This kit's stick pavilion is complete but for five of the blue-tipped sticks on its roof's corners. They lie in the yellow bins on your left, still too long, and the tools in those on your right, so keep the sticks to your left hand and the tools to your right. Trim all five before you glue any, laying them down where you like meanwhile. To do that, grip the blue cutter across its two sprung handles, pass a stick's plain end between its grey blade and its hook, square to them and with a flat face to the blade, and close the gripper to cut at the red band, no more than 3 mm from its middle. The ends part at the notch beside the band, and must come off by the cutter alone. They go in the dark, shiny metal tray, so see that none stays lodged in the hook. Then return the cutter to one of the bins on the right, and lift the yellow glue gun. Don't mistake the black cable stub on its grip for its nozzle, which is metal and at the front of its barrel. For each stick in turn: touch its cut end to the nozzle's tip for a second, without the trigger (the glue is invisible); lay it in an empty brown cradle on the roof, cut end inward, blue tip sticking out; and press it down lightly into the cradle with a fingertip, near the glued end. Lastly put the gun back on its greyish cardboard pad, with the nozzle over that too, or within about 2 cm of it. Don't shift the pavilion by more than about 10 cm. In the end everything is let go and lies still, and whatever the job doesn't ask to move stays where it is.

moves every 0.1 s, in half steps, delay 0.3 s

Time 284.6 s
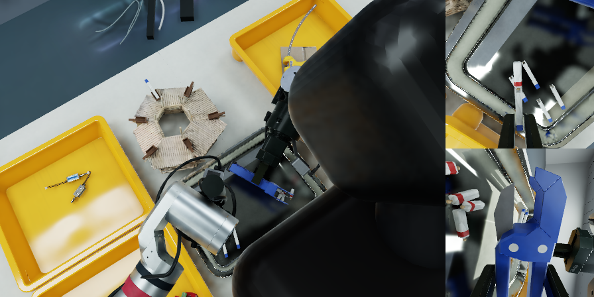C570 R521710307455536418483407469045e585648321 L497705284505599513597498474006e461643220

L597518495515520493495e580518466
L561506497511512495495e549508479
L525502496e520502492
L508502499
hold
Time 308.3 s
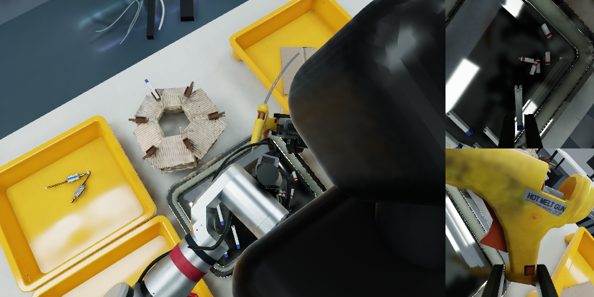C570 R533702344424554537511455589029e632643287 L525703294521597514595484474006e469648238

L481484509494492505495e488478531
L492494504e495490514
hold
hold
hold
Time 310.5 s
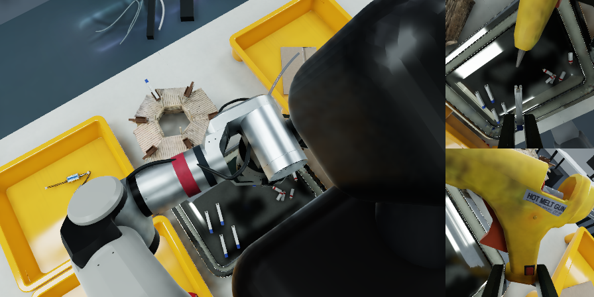C570 R533702344424554537511455589029e632643287 L519688305500600499600500505006e464625272

L493500510
L498502506
L499502504
L501502506e497484510
L501502506e497480510
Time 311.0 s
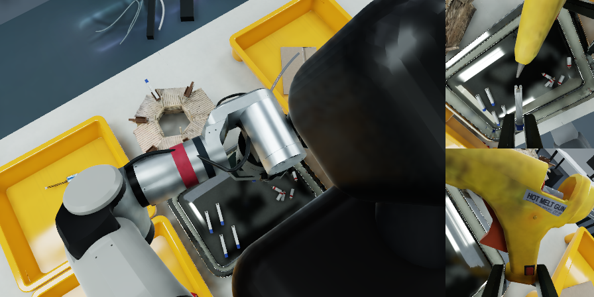C570 R533702344424554537511455589029e632643287 L519688307500600500600500505006e464621275

L495500507
L497500505
L498500503
L499500504
L501502506
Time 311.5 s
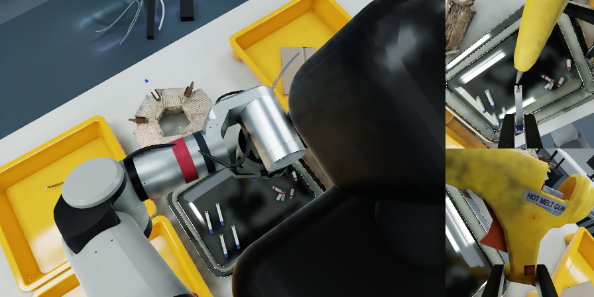C570 R533702344424554537511455589029e632643287 L519688309500600500600500505006e464619277

L501500506
L501500506e500488507
L500500507e500486507
L497500505
L498500503
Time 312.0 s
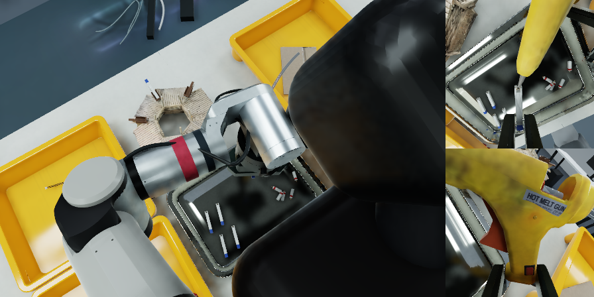C570 R533702344424554537511455589029e632643287 L519688310500600500600500505006e464619277

hold
hold
hold
hold
hold
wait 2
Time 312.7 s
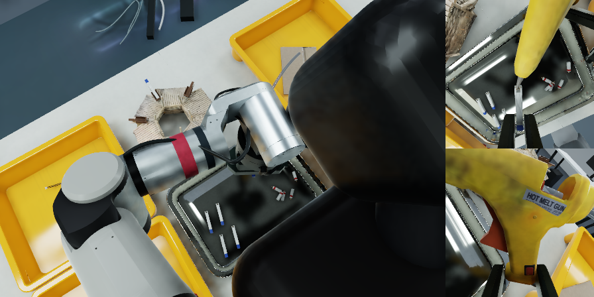C570 R533702344424554537511455588029e632643287 L519688310500600499600500505006e464617278

hold
hold
hold
hold
hold
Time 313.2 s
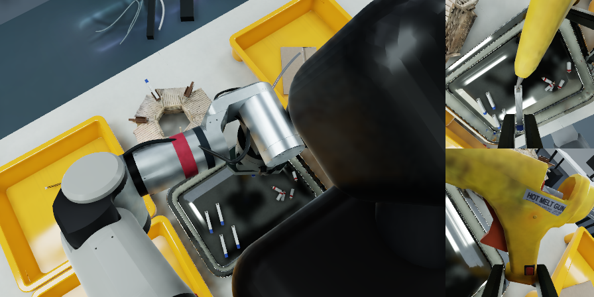C570 R533702344424554537511455588029e632643287 L519688310500600499600500505006e464617278

hold
L495488489497492500495e496496499
L488466472489476502495e490490497
L487460464485476504495e490488497
L495478479492490501495e494494498
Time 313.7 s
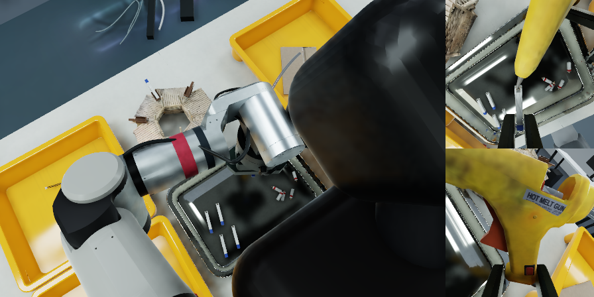C570 R533702344424554537511455588029e632643287 L519688310500600499600500507006e464617278

L500494490
L500500493
L500500493
L500500493
L500500493
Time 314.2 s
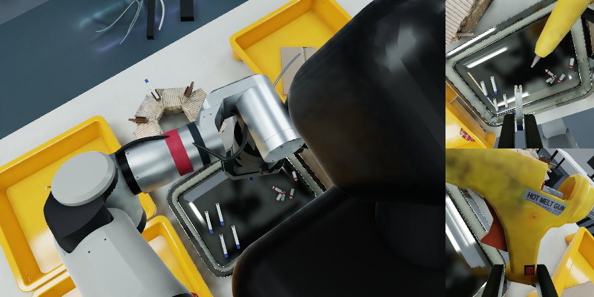C570 R533702343424554537511455589029e632643287 L516682306499600494598502519006e462615278

L501502496
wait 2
L495500504500498500495e498500499
L475502522497492500495e497500498
L448502542492484501495e493500495
L427502551487476501495e492498494
L415502550487472498495e489498492
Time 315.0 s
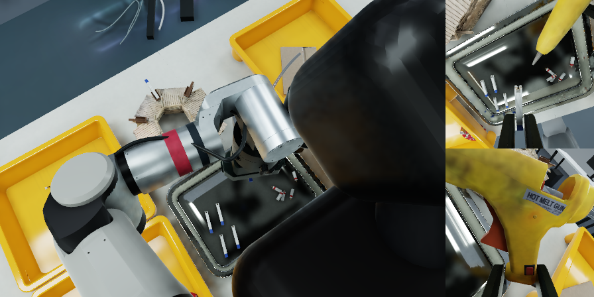C570 R533702344424554537511455589029e632643287 L516682307499600492598502519006e462615277

L407502545486470492495e485498490
L408502533485470490495e486498488
L419502521488474489495e490500490
L440500512493480490495e491500491
L464500506495486494495e495498497
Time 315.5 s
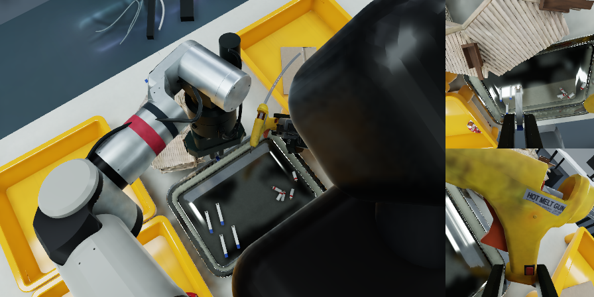C570 R533702344424554537511455589029e632643287 L496683318505598481592503539006e460615276

L483500503497494498495e500498500
L496500502
hold
hold
hold
